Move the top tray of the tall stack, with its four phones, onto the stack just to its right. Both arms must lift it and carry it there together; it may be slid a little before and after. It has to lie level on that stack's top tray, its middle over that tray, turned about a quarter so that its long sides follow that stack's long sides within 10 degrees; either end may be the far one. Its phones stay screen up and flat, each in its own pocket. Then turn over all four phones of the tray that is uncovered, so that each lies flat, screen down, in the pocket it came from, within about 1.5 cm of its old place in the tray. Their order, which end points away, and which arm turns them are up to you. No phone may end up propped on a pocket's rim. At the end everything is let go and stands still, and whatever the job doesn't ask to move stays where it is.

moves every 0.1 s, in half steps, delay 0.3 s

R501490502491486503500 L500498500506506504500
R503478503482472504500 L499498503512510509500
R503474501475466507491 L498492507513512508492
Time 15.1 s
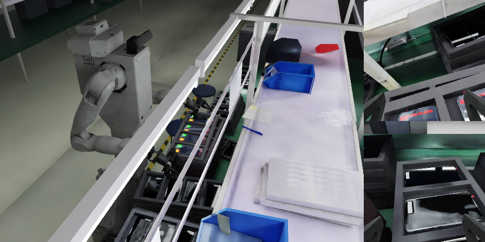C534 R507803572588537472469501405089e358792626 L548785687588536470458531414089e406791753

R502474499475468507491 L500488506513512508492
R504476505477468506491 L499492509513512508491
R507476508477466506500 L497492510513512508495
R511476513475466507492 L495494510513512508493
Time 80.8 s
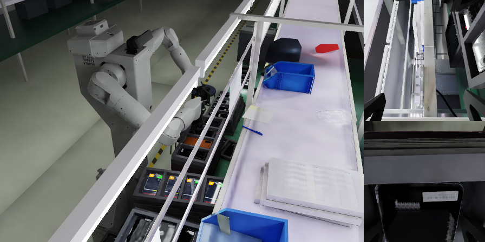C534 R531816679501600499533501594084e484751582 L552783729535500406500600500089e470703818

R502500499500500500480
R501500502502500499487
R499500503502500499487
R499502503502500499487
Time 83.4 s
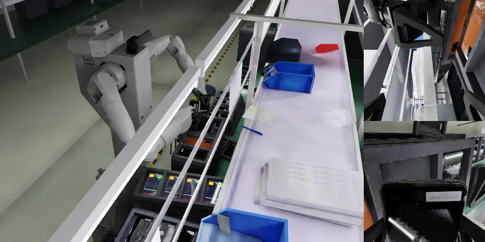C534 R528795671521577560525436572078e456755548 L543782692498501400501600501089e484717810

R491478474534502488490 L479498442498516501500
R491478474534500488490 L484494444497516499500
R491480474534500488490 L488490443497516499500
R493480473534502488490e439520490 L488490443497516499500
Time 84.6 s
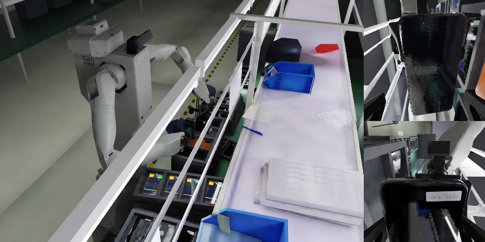C534 R523785659533513593505401512078e424763537 L532783665470501405499600501089e495732798

R501488496509500497490 L498492482
R503492497 L498492482
R502488499 L496494482
R504486499 L497494486
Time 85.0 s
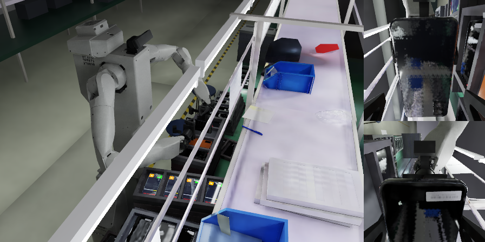C534 R522784657534502594502400502078e422764537 L531783663467501405499600501089e497734796

R504486501 L499494490
R503490501 L500494494
R502494499 L503494497
R500496500 L503494497
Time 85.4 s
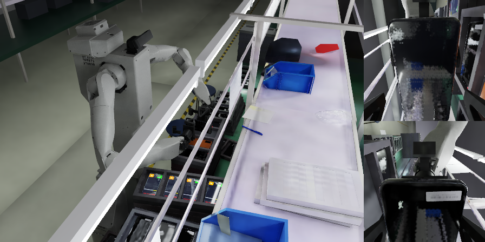C534 R522783657534502594502400501078e421765538 L530783661466502406499600502089e498735795

L503494497
L501494497
L501496497
hold
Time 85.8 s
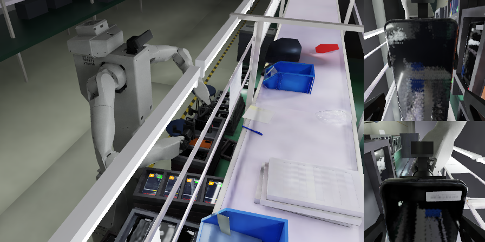C534 R522783657534501594501400501078e421765537 L530783660466502406499600502089e498735795

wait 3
L494500494
L485500486499500503500
L484500478
L486504477
L490504482
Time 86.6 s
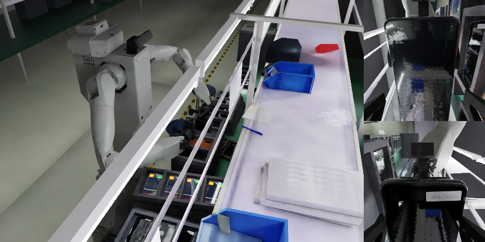C534 R522782657534501594501400501078e421765537 L530782659466501406499600501089e498735795

L491502486
L492504488
L493504487e511494494
L492504490e511492494
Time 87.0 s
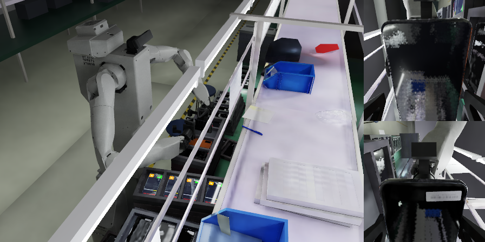C534 R522782657534501594501400501078e421765537 L529782655466500406499600501089e499736793

L497498491
L503492490
L501498496500500500474
L497502499502500499474
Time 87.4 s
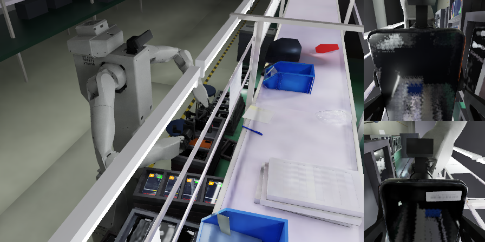C534 R522782657534501594501400501078e421765537 L527784654466501406498600502089e500736792

L498502501500500500486
L498500501500500500487
L498502501500500500487
hold
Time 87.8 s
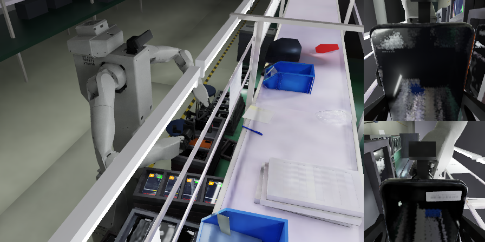C534 R522782657534501594501400501078e421765537 L527783653466501406498600501078e501736792

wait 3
R502500499500500500514
R500500500500500500513
R500502500500500500511
R500504500
R499504498
R500504500
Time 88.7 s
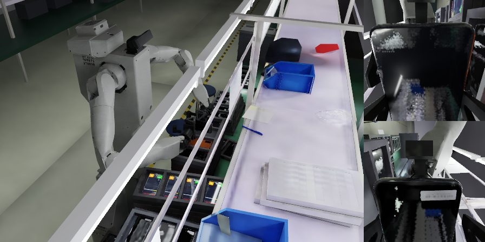C534 R523782657534501594501400500089e421764537 L527783653466501406499600502078e501736792

hold
R495502491 L501498504
R491502482 L502498506
R489508468492500503500 L503502509508500497490
R487512456485500505500 L505506515513500495490
R490514459474500509500 L508510523525500491490
R494516466465500510500 L511508524533500491490
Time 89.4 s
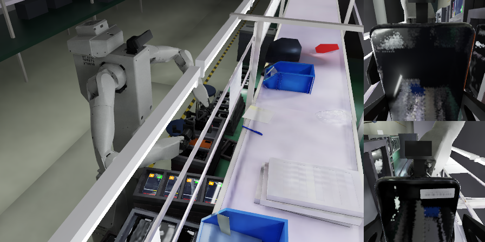C534 R522782655534501594501400501089e421763536 L527783653466502406499600502078e501736792

R496512472463500511500 L511504524537502489490
R495514474463500511500 L510502522536502487490
R495514474463500511496 L508504523536502487490
R497514473463500511500 L505504521534502488490
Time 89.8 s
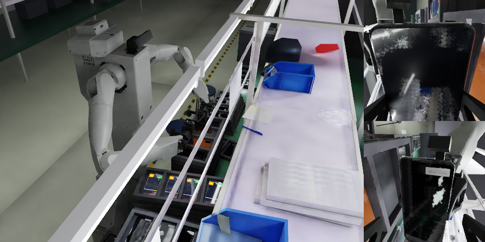C534 R520786648533522592508403521089e419757531 L527788657466523409504597523078e500731795

R497514473463500511500 L508506523536502487490
R498514475464500513500e520486495 L507506521537502489490e513470500
R496514476462500513500e523490500 L507504519535504490490
R498514477463500511500 L511502519538504487490
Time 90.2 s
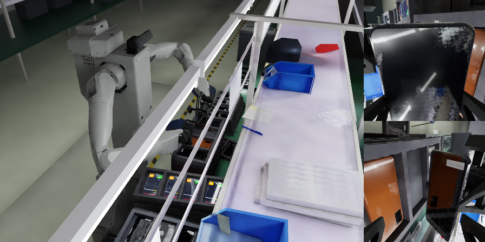C534 R519790643529549582516413546086e421751527 L528792662468550419513587548078e500726797

R496512482465498510500 L513502519535502485490
R498510482463498511500 L508502516533502486490
R497512480464498513494 L505508515536502487490
R498512484464498513494 L505508513537504489490
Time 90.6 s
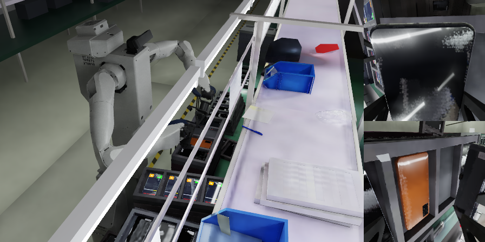C534 R517795637523572565525431568086e426748527 L529795668471573438520568570078e503722796

R500512481463500511500 L504508511537504489490
R500512483465500510500 L507506513536504487490
R500514481464500513500 L507506513536504487490
R499516479464498513500 L507508513536504487490e525520468
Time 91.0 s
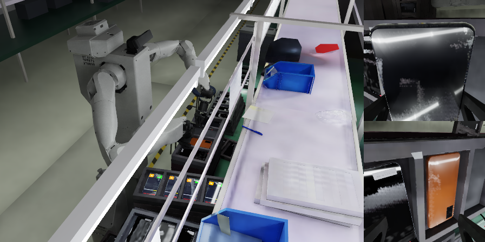C534 R516798631515589542530455584079e434746528 L530799674477589461526544586078e506721793

R500512483465498510500e545506526 L507508513534504488490e522526467
R501510485469500509500e540504524 L499514509529502492490
R498510494479500507500 L491518510522502496490
R501512496487498505500 L499512504514502497490
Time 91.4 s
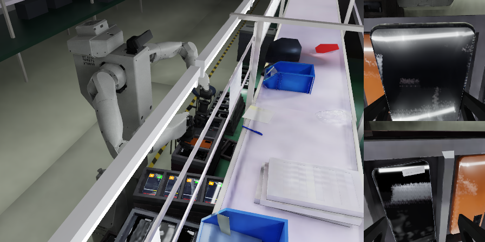C534 R515802626506598517532482593079e443745532 L533800678486598486531518593078e512722788

R506510494491500503500 L508508504509500497490
R507512491491500503500e522480503 L510510505511500496490
R504512492492500503500e521474499 L508508504509500497490e502520489
R509504497 L509506497e497520492
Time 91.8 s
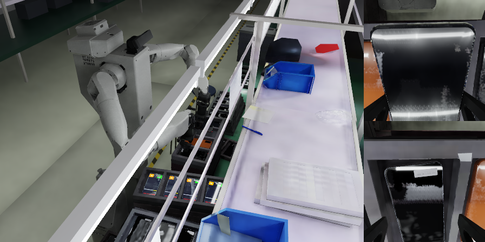C534 R515804625501600504532496595079e449746535 L531803680488599500533504594078e515725783

R514502497 L506512498
R506506498 L498514505
L501506504
hold
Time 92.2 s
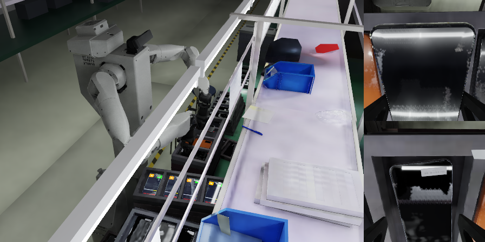C534 R515806623500600499532501595079e452743535 L534804679490599503532500595078e515727781

hold
hold
hold
hold
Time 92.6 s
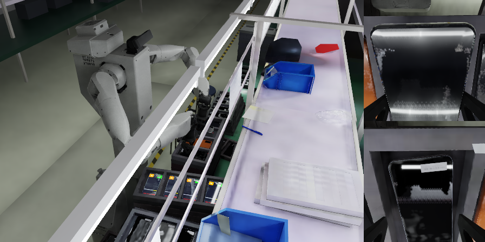C534 R516806623500600499532501595079e452743536 L533806680489599504532500595078e515728781

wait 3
R497514503500492500500 L507510495
R491528505500484500500 L512520492
R491532505500488500500 L506528494
R493528505 L497530497
R499518503501500502505 L497528499
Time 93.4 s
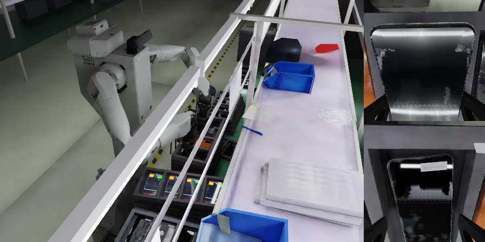C534 R516808623501600499529501596079e452743536 L535806680490599504532499595078e515728780

R500512500501500502506 L508524497
R500514500 L509520495499500498490
R498518501 L504518494
R498514501 L497512499
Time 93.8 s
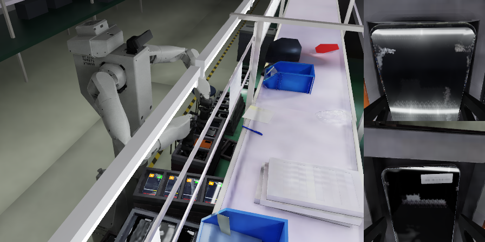C534 R516813624500600499526501597082e452745537 L536811679490599504532499595078e516730779

R496510501 L494514500496500495490e488514508
R498508501 L494516502496500489490e482516515
R499508498 L490516501495500491490
R497506499 L489516506497500492490
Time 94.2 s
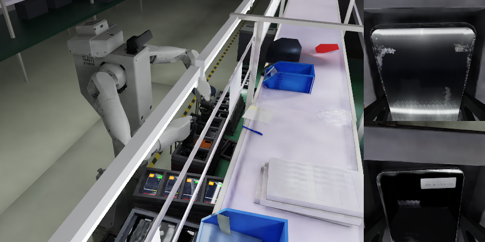C534 R515815624500600499526501597084e452746537 L538813678492600504533499595078e516732778

L496514506496500489490
L496512506497500492490
L490510508
L493506505
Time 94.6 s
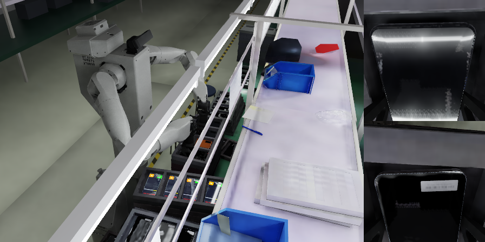C534 R515816624500600499526501597084e451746537 L538816677501600501533499594078e514734779

L493506505
L493506505
L494506506
L493504505
L497504503
L499504503
L499502503
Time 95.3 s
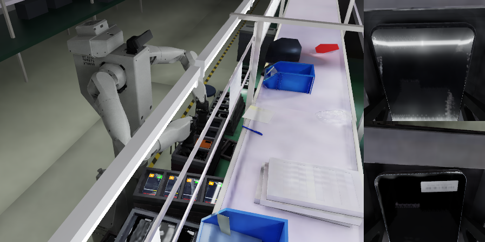C534 R515816624500600499526501597084e451746537 L538816677503600499533499594078e513734780

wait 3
R500500500500500500480 L499502503500500500514
R500500500500500500480 L499502503500500500506
R500500500500500500487
R500500500500500500487
R500500500500500500487
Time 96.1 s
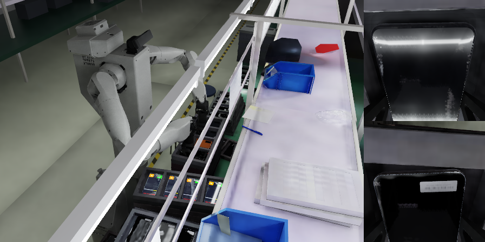C534 R515816624500600499526501597078e451746537 L538816677504600499533500594081e513734780

hold
R500496500 L499496498
R498492501 L500490500
R499480498 L500476500
R498472501 L503462501
R502464499 L508448497497500499500
R506458498 L513440493493500498500
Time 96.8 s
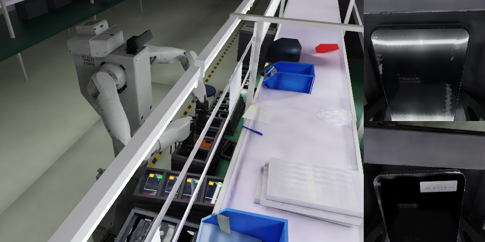C534 R515816624500600499525501597078e451746537 L537816678503600500533499594084e513734781

R509452501505500496490 L510446481482500502500
R510450503511500494490 L507456476475500507500
R510456505522502490490 L500466477469500509500
R511464507531504487490 L502470476465500510500
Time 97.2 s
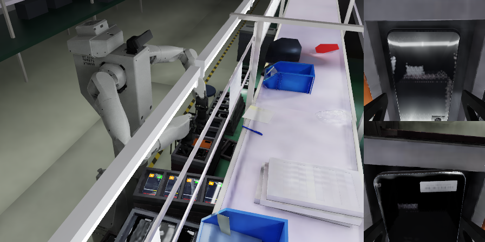C534 R513811624498600500525500597078e451744536 L536809677501600496533503594084e512731783

R507474502536504487490 L499474479466500512500
R503480501537504489490 L497480480466500512500
R499482504535502490490 L500480477466500512500
R504478505536502487490 L501478478467500509500
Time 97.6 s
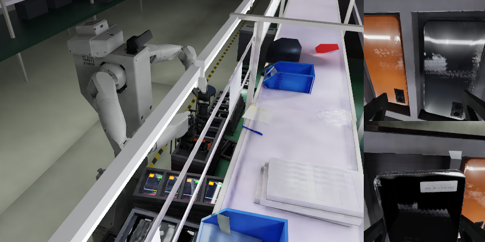C534 R516803628506598519525480595078e446742532 L535802671493596473532528591084e509728788

R505476507536504487490 L500478477467500509500
R505476507537504489490 L498478477466500512500
R503478508537502489490 L500480477466500512500
R505478507538502489490 L500480477468500511500
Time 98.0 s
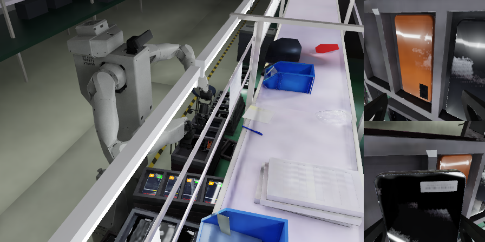C534 R516799630514588545524453585078e434743527 L533798665484584449528554580084e505728792

R506478504538504489490 L498480477468502511500
R504482505537504489490e453522500 L498478475465502510500
R505480507537504489490e459524504 L500480475465500510504
R504482511538504489490 L497480473466500512500
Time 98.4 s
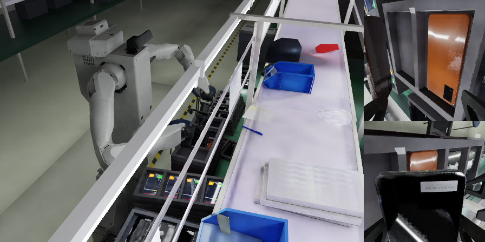C534 R517794633522571567519429568078e425744524 L531794659476567429521574563084e502729794

R500484513537502489490 L494480472466502512500
R504478511537502489490 L493480468466502512500
R508472510538502489490 L493480468466502512500
R508474510538502489490 L493480468466502512500
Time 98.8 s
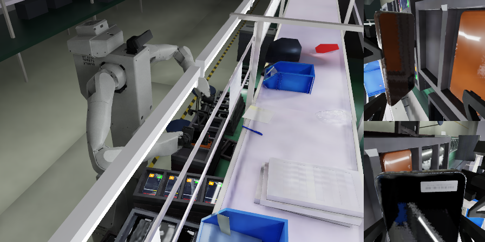C534 R518790635528548583514412546078e417748525 L531789655472544415514590542086e501732794

R507476513538502489490 L495478468466502512500
R505476515538502489490 L495478468465502510500
R505482513529502492490 L495484474473502507500
R504486511521502495490 L497490480483502506500
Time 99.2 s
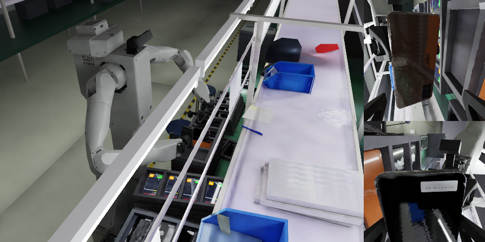C534 R519785637532521592506402521078e413752527 L529785649468518407505598518086e500738791

R504486505511500496490 L498492482492500503500
R509486501 L500490481
R508486499 L500490481e518492490
R508486499 L500490483e518490490
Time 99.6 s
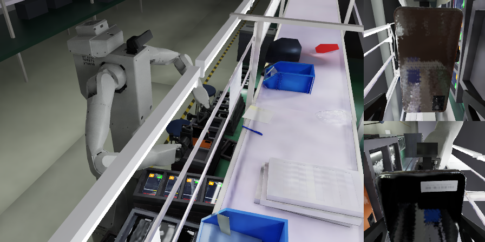C534 R518784639534503594502400503078e412757530 L528783645467501406499600502086e501743787

R506486500 L506484487
R508486499 L511478490496500495500
R506488500 L510484492
R503492501 L506488494
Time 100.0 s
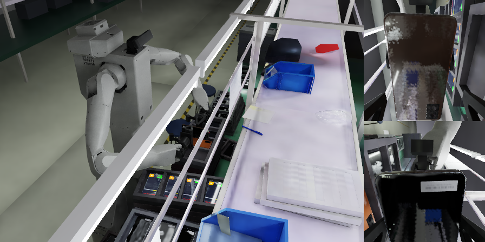C534 R519784639533503594502400502078e412758530 L526785644467502406498600503086e502743786

L504488494
L505490496
L503494497
L501496497
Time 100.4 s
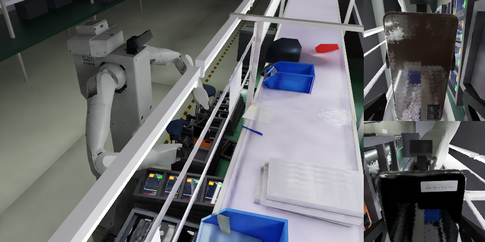C534 R519783639534502594501400502078e413758530 L527784643467501406499600502086e502743786

hold
hold
hold
L495498491499500496500
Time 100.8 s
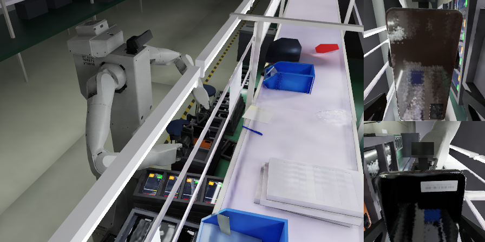C534 R519782639534502594501400501078e413758530 L528783643467501406499600501086e503743786

L488498485497500492500
L486498477
L486500477
L491502482
L493502486
L493504487
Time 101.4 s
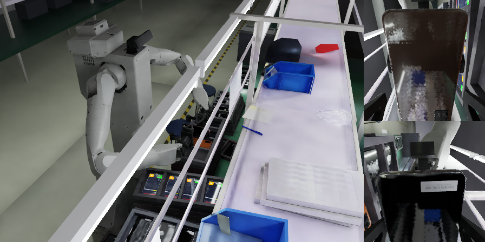C534 R519782639534502594501400501078e413758530 L526782640467501406503600500086e503744785

L493502487
L494502489e510496492
L495502491e511494494
L497498492
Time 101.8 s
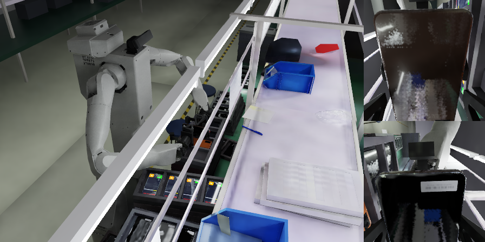C534 R519782639534502594501400501078e413758530 L525782637467501406503600500086e504745783

L501498496500500500477
L499500498501500502477
L500500500501500502487
L500502500501500502487
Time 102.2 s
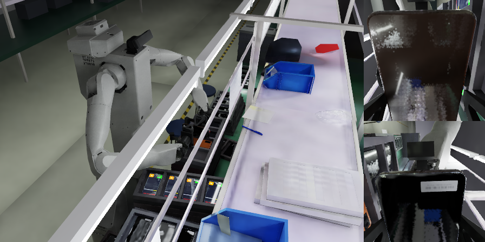C534 R519782639534502594501400501078e413758530 L524782635467501406503600500082e505744782

L498500501500500500487
L500500500
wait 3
R500500500500500500514
R500500500500500500513
R500500500500500500511
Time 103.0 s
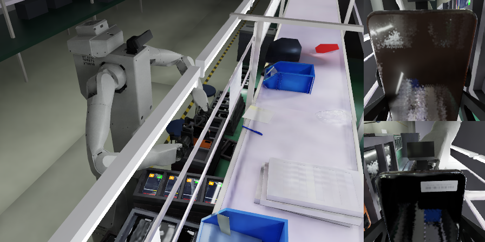C534 R519782639534501594501400501078e413758530 L524782635467501406503600500078e506744782

R499504498
R499504498
hold
hold
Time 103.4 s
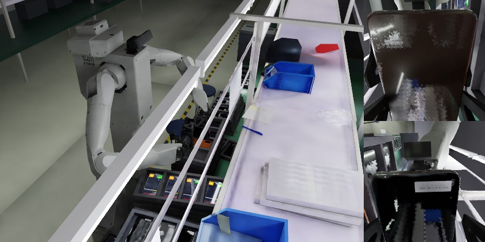C534 R519782639534501594501400501089e412757530 L524783635467502406503600501078e506744782

R497502492 L501498502
R495502485 L501500504
R487502464500502500500 L499502504506500500490
R482502443498504501500 L499506504514500497490
R480502426498508501500 L496510501521502495490
R478506421498512501500 L497510499525500493490
R479508433498512501500 L496504495523500492490
R477508434499510503500 L494500494521502493490
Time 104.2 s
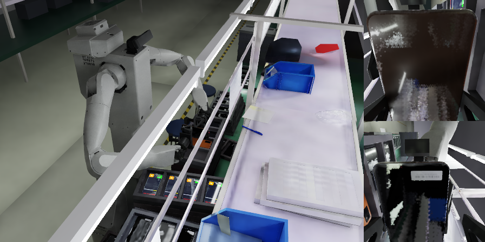C534 R518781632535500594500400500089e409754527 L523784635467509406505600507078e506743782

R477504430498510501500 L495506493525502493490
R479504429498512501500 L497506492525500493490
R478506425498514501500 L497502491523500492490
R478508425499512503500 L494504489525502491490
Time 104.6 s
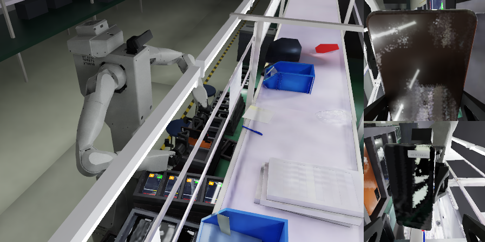C534 R514781619542500591500400500089e399747522 L522787634466527410510596526078e508740782

R479506435499510503500 L492504490523502494490
R486504448498508501500 L490502484527502493490
R487504456500508500500 L488508485533502491490
R493504473 L487506481536502487490
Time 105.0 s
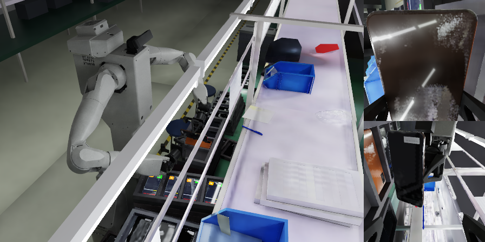C534 R510781605549500587500400500089e392739519 L521790634468546417515589544078e511738780

R497506491 L486504479535502490490
R499502498 L486504479535504490490
L489508481537504489490
L488508479537504489490
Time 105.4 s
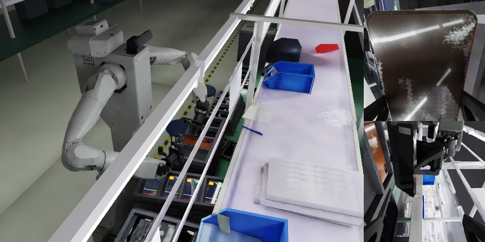C534 R508781598552500585500400500089e388735518 L520794632472568432521573565078e516736774

L488506477535504490490
L488508479534504488490
L489510481536504487490e529512420
L490510482538502489490e525516415
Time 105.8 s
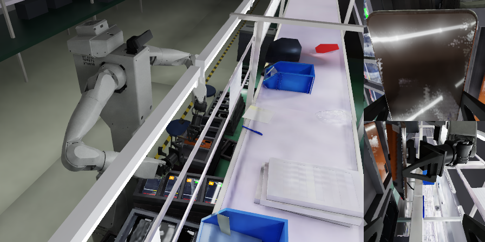C534 R508781598552501585500400501089e387735518 L518797630476586454527551582078e524735763

L484514478537502491490
L483516481537504491490
L490510482533504491490
L497504484521502493490e506514445
